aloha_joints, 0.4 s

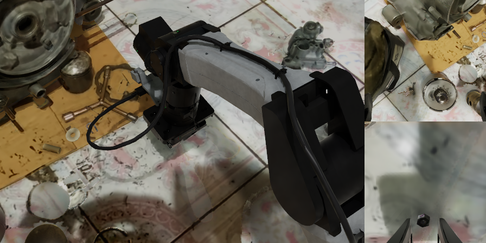R joints 30 131 102 -62 0 -3, 375 -60 16, -1 0 -100, 55 -84 -1, 25. L joints 12 78 97 -84 7 11, 275 316 299, 44 -4 -90, -2 -100 3, 98. Camera -9 -5 714, 51 -8 -85, -4 -100 7
[0.205, 1.359, 1.695, -1.473, 0.125, 0.187, 1.00, 0.530, 2.281, 1.782, -1.077, -0.006, -0.053, 0.25]

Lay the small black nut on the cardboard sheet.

[0.205, 1.359, 1.695, -1.473, 0.125, 0.187, 1.00, 0.531, 2.289, 1.771, -1.065, -0.006, -0.052, 0.20]
